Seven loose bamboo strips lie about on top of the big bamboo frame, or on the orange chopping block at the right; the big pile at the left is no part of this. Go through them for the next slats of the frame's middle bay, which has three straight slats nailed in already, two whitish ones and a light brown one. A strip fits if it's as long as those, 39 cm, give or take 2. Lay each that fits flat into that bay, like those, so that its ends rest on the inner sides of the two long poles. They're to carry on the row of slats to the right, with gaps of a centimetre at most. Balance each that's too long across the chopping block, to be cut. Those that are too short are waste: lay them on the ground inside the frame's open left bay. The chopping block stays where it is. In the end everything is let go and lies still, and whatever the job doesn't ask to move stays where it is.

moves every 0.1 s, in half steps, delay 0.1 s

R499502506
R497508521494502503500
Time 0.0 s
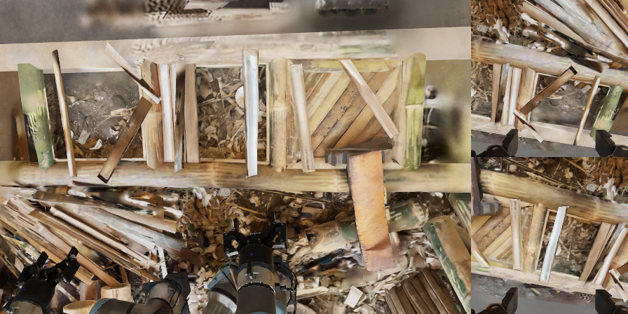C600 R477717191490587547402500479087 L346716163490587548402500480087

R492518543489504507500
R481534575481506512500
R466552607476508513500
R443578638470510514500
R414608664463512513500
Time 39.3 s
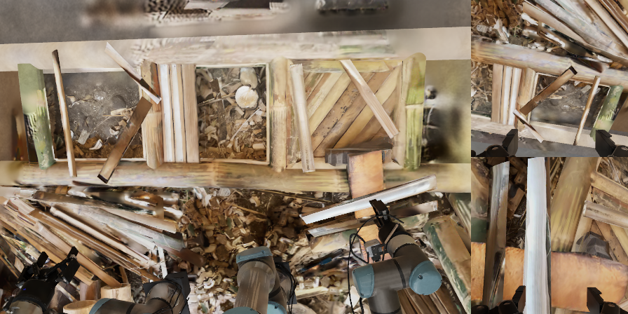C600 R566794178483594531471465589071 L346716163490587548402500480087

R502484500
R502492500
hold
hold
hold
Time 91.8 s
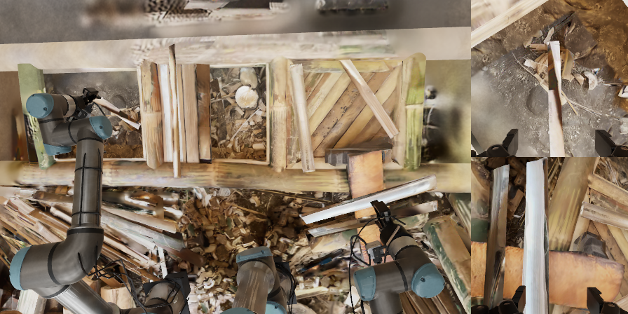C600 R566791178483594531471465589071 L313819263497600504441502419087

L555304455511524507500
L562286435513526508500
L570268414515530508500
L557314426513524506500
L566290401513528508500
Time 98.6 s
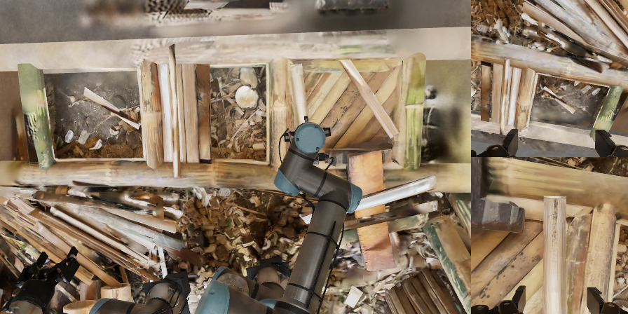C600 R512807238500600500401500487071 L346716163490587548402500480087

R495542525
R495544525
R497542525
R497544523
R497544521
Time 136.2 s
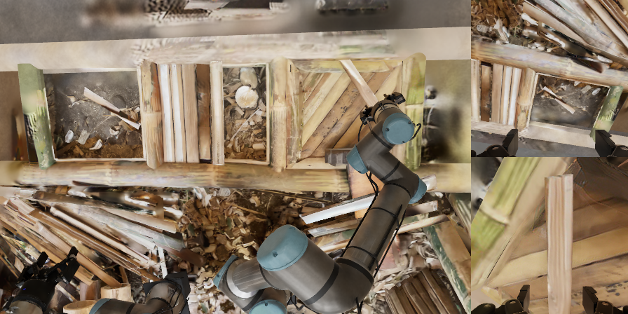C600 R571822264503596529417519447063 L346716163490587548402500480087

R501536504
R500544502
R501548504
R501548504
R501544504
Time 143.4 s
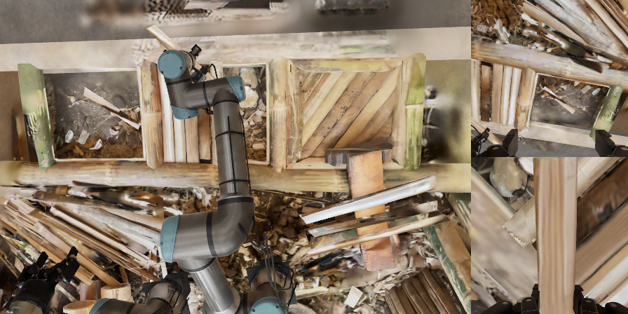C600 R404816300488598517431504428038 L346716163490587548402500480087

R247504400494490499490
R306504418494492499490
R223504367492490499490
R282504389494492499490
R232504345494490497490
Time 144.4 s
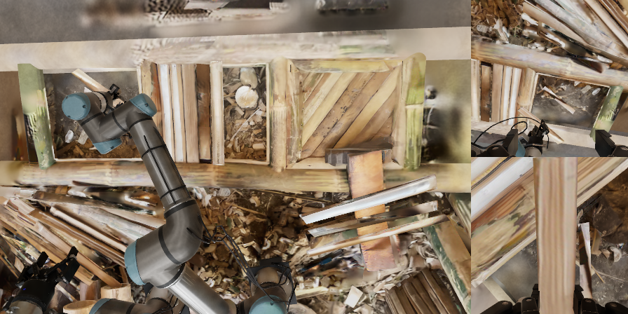C600 R332815264487599510439500421038 L346716163490587548402500480087

R350506368496492497490
R364506372496494499490
R401506402
R432506430
R460506457
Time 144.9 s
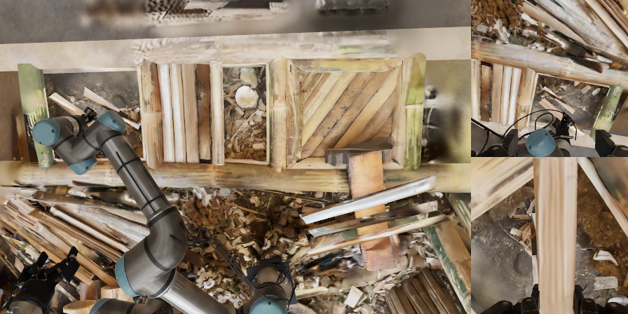C600 R312815247488599508441500419038 L346716163490587548402500480087

R479508477
R490508487
R497508494
R502506500
R504504503
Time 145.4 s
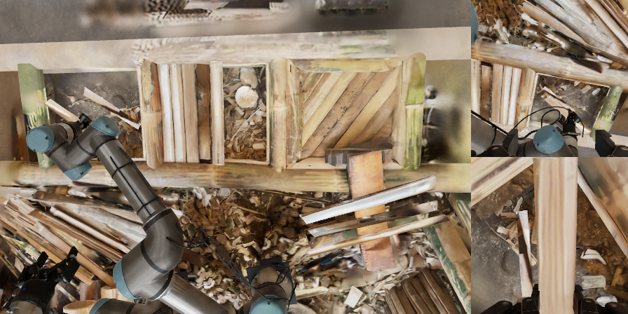C600 R308816242488599508442499419038 L346716163490587548402500480087

R504500503
R504500503
R504498503
R504498503
hold
hold
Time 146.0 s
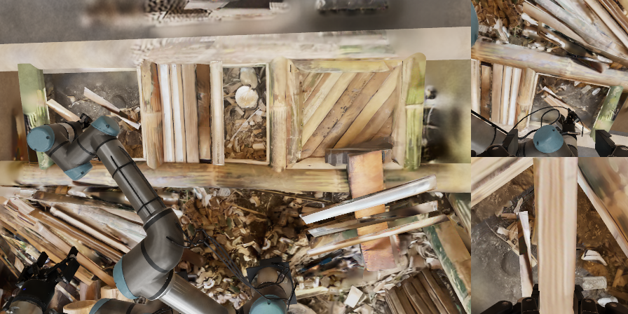C600 R309816242488599507441499419038 L346716163490587548402500480087

R498496500
R498496500
R498496500
R498496500
hold
hold
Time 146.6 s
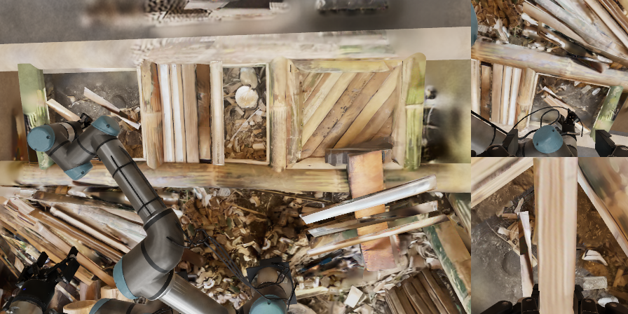C600 R309816243488599508441499419038 L346716163490587548402500480087

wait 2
R498512500
R498524498
R500536498
R500548498
R502558498
R502560498
R502556498
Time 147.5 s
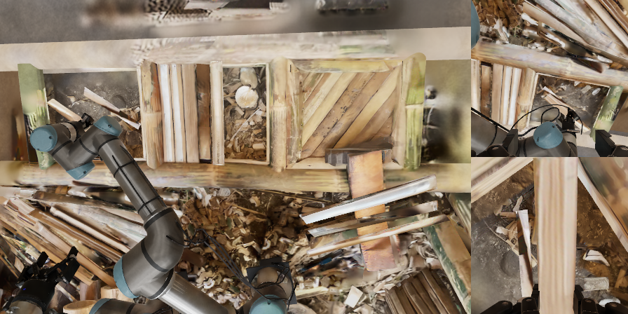C600 R308820243487599508441499419038 L346716163490587548402500480087

R502558498
R502558498
R502558498
R502560498
R504560498
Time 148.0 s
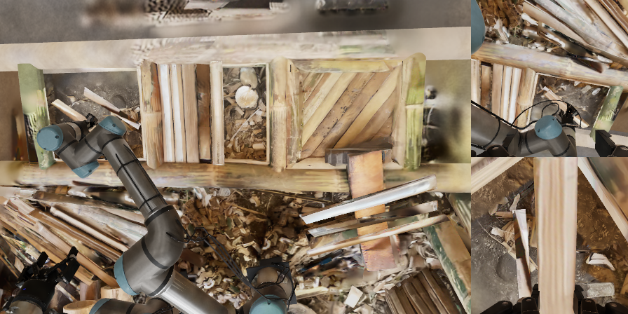C600 R308826243487599508441499419038 L346716163490587548402500480087

R504560498
R504558498
R504558498
R502558498
R502560498
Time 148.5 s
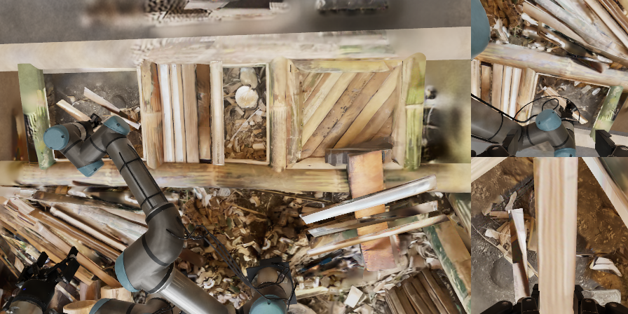C600 R308834243487599508441499419038 L346716163490587548402500480087

R502560498
R504560498
R504560498
R504558498
R504558498
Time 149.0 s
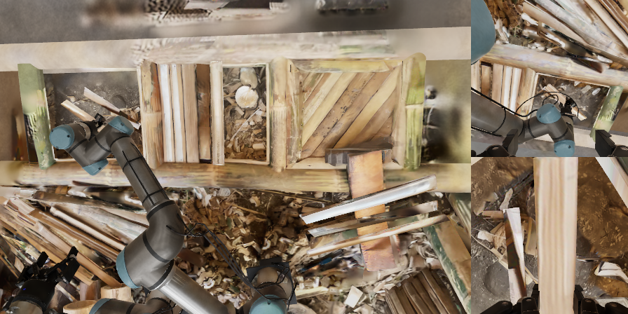C600 R308842243487599508441499419038 L346716163490587548402500480087

R504558498
R504560498
R504560498
R504560498
R504560498
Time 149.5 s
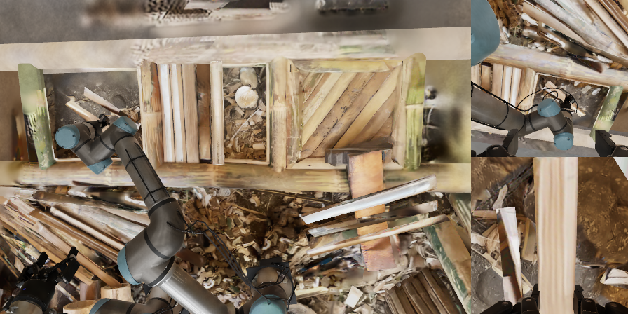C600 R308848243487599508441499419038 L346716163490587548402500480087

R502556498
R502556498
R502556498
R502546498
R502540498
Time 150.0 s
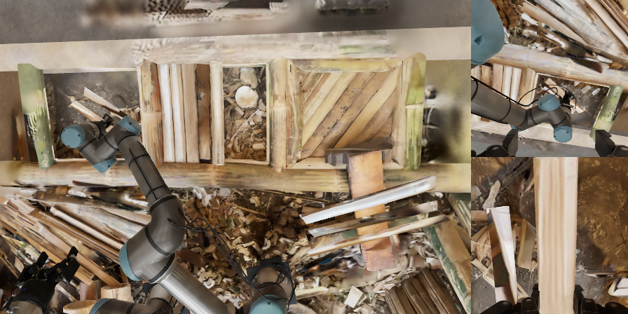C600 R308856243488599508441499419038 L346716163490587548402500480087

R502534498
R502526498
R502520498
R502516498500500498520
R502512500500500498520
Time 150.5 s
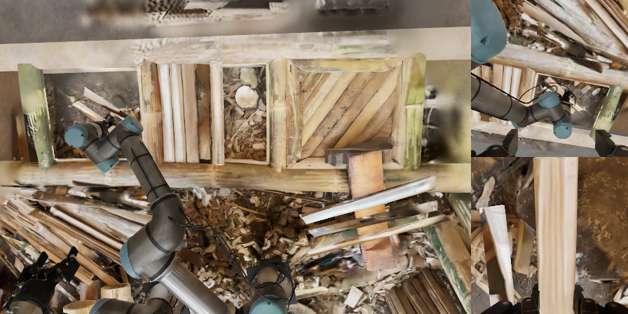C600 R308859243488599508441499419038 L346716163490587548402500480087

R502510500500500498520
R502506500500500498520
R502504498500500500515
hold
hold
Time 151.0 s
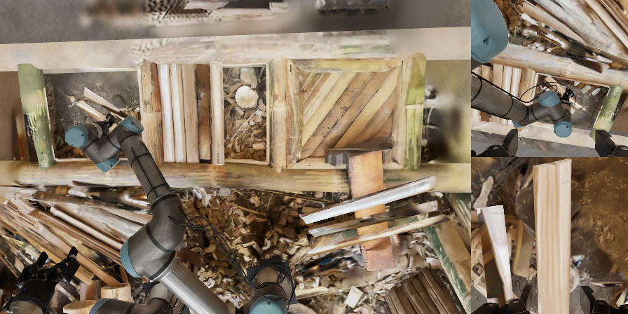C600 R308861243488599508441500419058 L346716163490587548402500480087

hold
R498496500
R498492502
R498492502
R498494502
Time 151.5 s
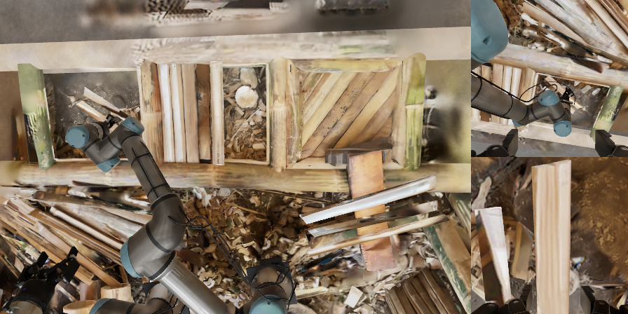C600 R309861242488599508441500419058 L346716163490587548402500480087

R500484502
R504474499
R506466497
R508460497
R506466497
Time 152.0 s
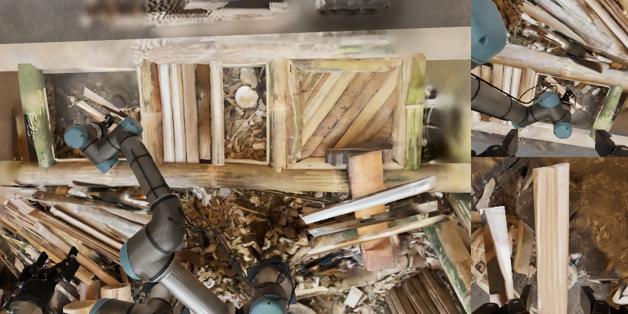C600 R308858242488599508442500419058 L346716163490587548402500480087

R506464497500500498528
R504464499500500498528
R504460499500500498528
R502458500500500498528
R502456500500500500514
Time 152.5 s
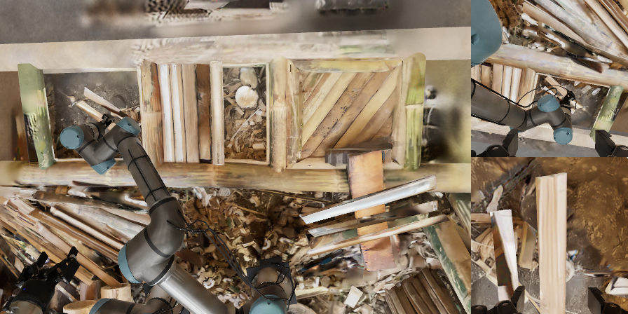C600 R309852242488599508441500419080 L346716163490587548402500480087

R502454500
R502458498
R502456498
R502456500
R502456500
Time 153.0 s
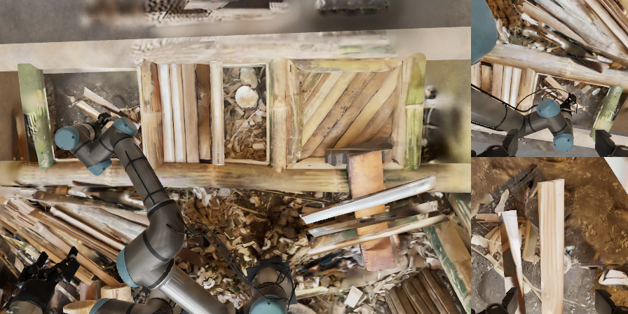C600 R309845242488599509441500419087 L346716163490587548402500480087

R502454500
R502454500
R502454500
R502456500
R500468500
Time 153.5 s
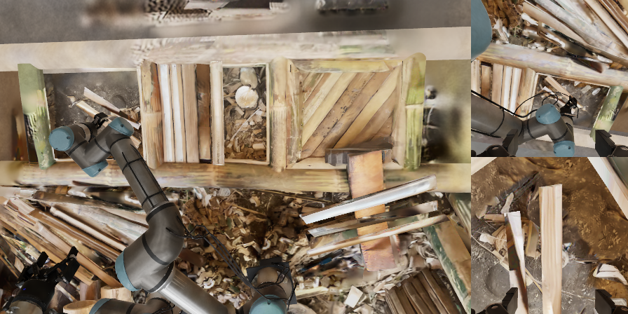C600 R309838242488599508441500419087 L346716163490587548402500480087

R500478502
R500488502
R500494502
hold
hold
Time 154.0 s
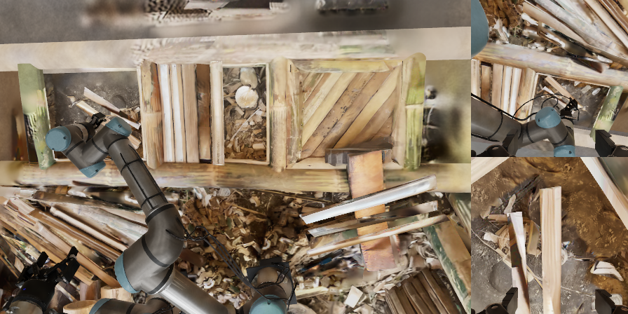C600 R309834242488599508441500419087 L346716163490587548402500480087

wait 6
R506490499
R522456497500498502500
R546408494502498504500
R573352485505498507500
R601308473507498509500
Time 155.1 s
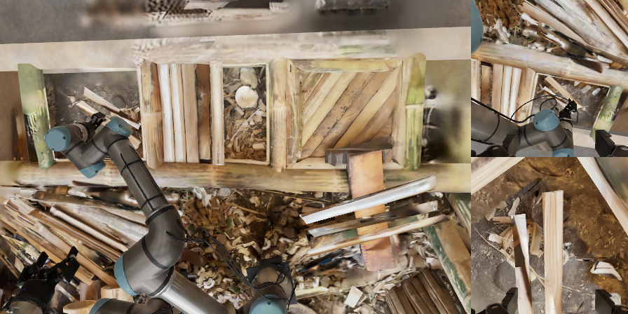C600 R312830242487599509442500419087 L346716163490587548402500480087

R627286455507498511500
R605330458507500509500
R614334445507500511500
R615350435507500509500
R612364431507498509500
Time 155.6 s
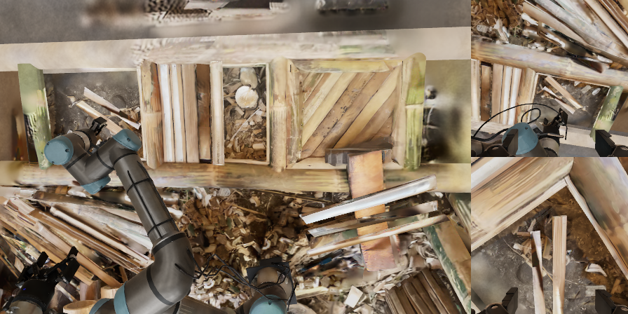C600 R327802237483598512442500418087 L346716163490587548402500480087

R595392439505498507500
R567428455505498505500
R541458471
R522478483
R511488491
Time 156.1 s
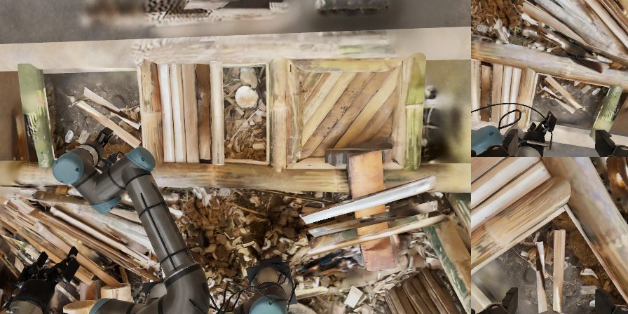C600 R340788229479597515443500418087 L346716163490587548402500480087

R503494496
R502496498
hold
hold
hold
